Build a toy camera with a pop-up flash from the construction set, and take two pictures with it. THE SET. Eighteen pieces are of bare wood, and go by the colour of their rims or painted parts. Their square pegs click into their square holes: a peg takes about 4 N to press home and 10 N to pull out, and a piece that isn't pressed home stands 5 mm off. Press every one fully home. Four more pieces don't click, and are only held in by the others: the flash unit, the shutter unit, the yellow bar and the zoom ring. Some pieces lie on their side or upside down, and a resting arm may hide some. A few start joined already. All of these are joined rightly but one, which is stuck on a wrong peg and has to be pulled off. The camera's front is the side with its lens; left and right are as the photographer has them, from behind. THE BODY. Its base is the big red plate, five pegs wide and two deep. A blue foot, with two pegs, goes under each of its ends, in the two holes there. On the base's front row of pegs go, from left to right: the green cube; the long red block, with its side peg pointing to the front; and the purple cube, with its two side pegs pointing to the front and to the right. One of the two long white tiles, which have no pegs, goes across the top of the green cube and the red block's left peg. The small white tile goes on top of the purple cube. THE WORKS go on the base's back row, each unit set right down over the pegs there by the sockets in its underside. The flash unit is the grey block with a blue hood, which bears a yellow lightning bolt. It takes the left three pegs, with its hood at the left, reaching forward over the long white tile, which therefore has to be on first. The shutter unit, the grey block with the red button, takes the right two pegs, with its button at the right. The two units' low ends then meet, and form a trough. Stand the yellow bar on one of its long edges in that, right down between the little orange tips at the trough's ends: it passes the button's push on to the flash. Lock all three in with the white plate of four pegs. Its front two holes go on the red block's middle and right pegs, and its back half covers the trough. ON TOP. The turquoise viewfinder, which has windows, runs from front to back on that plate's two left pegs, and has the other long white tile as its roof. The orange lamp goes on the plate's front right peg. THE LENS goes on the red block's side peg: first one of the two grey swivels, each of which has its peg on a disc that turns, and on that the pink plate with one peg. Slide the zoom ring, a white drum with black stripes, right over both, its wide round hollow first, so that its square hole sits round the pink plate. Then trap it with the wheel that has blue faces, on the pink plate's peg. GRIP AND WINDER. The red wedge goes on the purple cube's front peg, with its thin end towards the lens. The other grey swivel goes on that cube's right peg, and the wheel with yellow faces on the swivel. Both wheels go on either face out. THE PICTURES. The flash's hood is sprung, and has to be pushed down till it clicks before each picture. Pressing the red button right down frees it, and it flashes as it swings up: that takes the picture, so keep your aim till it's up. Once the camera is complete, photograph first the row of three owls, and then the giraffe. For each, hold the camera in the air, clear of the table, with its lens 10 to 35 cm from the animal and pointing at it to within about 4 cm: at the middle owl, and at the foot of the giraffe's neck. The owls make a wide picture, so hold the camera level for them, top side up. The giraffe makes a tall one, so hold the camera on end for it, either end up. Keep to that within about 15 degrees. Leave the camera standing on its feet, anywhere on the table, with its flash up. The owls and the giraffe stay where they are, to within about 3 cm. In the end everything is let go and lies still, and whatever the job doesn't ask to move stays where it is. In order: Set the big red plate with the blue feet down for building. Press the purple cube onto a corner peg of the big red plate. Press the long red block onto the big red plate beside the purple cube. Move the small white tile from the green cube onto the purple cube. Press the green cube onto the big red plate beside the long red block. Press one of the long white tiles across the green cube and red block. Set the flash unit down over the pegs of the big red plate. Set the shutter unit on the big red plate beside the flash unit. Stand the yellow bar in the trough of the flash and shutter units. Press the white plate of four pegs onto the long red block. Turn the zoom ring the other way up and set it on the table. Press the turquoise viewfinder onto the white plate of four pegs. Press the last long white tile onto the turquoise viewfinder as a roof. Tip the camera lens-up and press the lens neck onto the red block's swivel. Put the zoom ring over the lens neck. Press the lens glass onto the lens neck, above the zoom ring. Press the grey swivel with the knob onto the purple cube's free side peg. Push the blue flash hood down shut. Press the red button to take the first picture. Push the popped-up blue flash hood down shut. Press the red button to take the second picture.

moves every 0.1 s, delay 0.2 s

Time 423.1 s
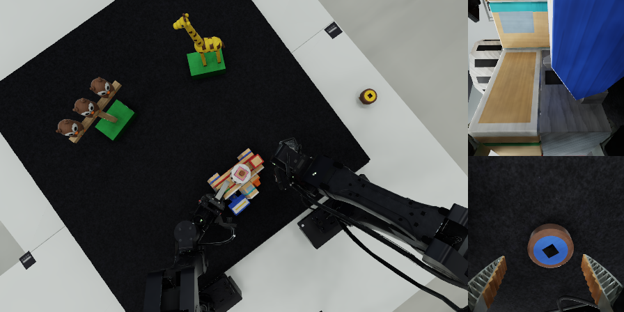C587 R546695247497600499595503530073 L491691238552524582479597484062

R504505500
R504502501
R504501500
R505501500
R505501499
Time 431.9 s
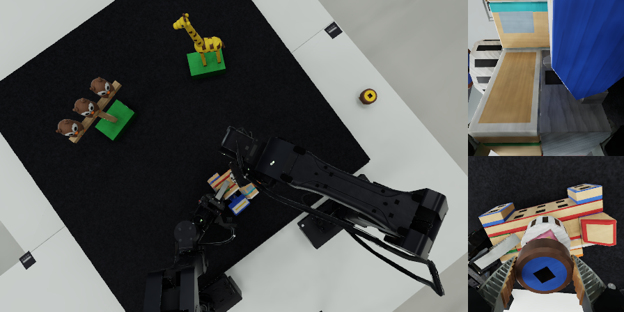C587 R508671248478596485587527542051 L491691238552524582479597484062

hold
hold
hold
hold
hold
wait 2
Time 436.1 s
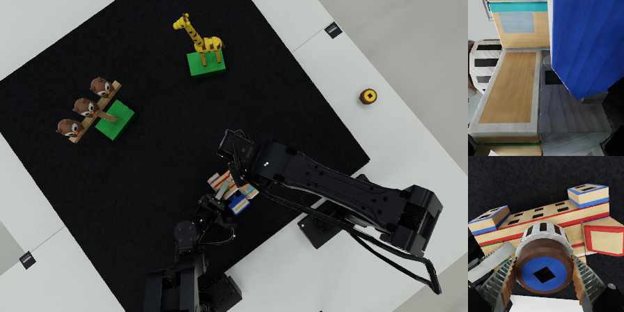C587 R507676247479597485587526541051 L491691238552524582479597484062

R499503499
R499507499
R499511498499500499490
R498514497
R498514497
R498514497
R498514497
R498512498
R499510498
R500505499
R501501499500500500490
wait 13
R501500500 L500487500
R500499500 L500475500
R500500500500500500522 L500464499
R501502500500500499522 L500456500
R502503500500500498517 L501460503505501499490
R503500502 L502463507510502499490
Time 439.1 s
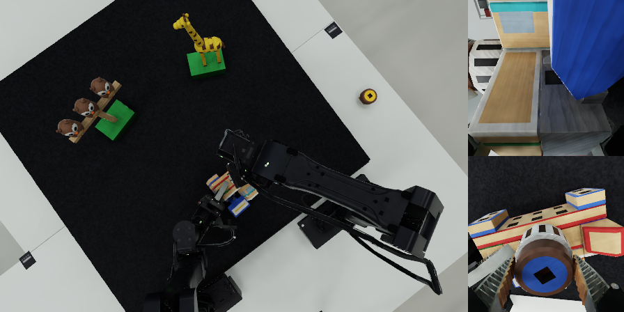C587 R506676247478596485587527542063 L490688237550531581478595477062

R506487504 L503465510513502499490
R508475506 L503466511514502499490
R512474520501504500500 L503466511514502499490
R514476533503506502500 L503465511514502499490
R519481543504508501500 L503466511514502499490
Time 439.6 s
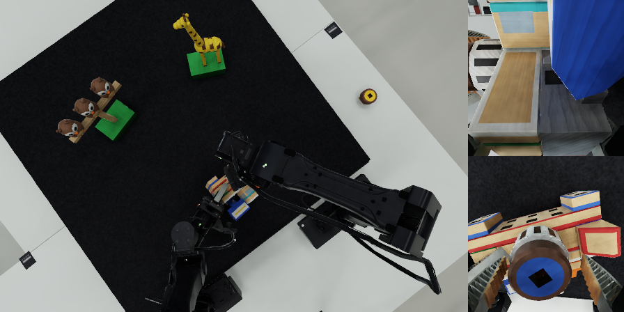C587 R507675247479597484587525543072 L490687235549536579479593471062

R515484531504506501500 L503467511514502499490
R517486532505506501500 L503465513512502495490
R518489534505506501500 L503464513509502491490
R521489540506507502500 L504465513506501488490
R516489531505506502500 L503471510505502490490
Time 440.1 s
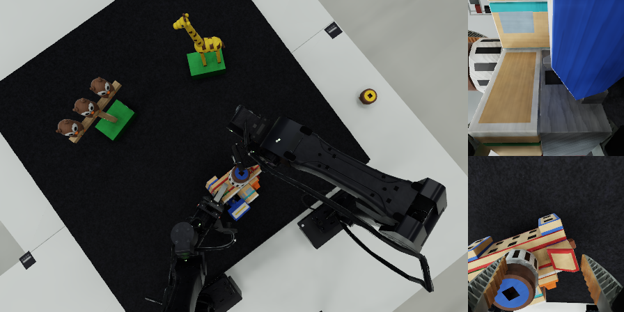C587 R513672261478597489591525534072 L490684236550533580482594472062

R517490530506505502500 L503477507503502489490
R518492532506505502500 L503482506500502488490
R523493539507507502500 L503482507499501486490
R519493531506506502500 L503482507501501489490
R520495529506506501500 L503482507501501489490
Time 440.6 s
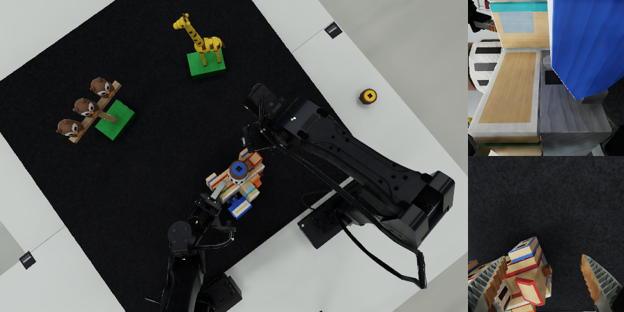C587 R519673272477597494593524527072 L490681238553530579494594468062

R523497529506506500500 L503484507500501488490
R529499534506507500500 L502484507499501486490
R524498527505506500500 L502484507501502489490
R525499525505505499500 L502487507501502489490
R528501525505506499500 L503489507500502488490
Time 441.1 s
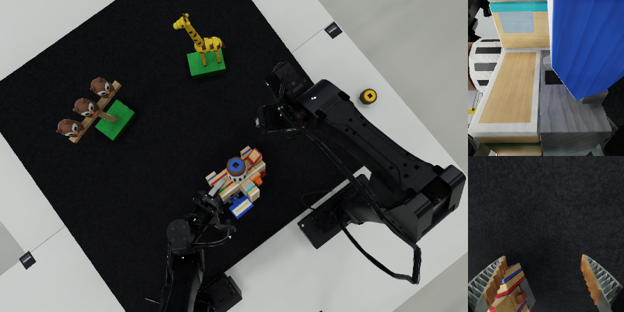C587 R529673284477597501596522518072 L491679238556529578509591460062

R533503529505507499500 L503490507498502487490
R527501523505506499500 L502488507501502490490
R527500522505506498500 L502486508501502490490
R530502522505506498500 L502488508500502489490
R537503526505508498500 L502490507499502487490
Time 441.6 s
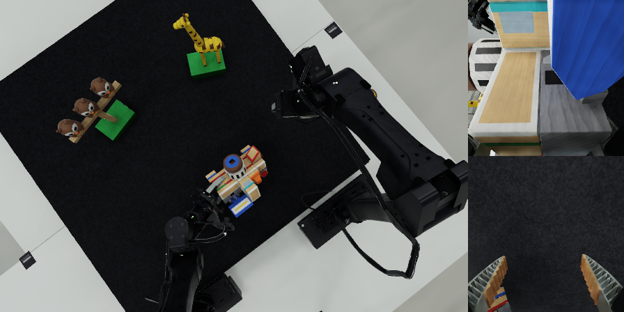C587 R540675293479598507597520510072 L491679239559527576522585452062

R531502521504506498500 L502491506500502490490
R530502519504505498500 L502490506500502490490
R532504518504505497500 L502488507501503490490
R539506520504507497500 L502488508499503488490
R533505517503506497500 L501490507501502491490
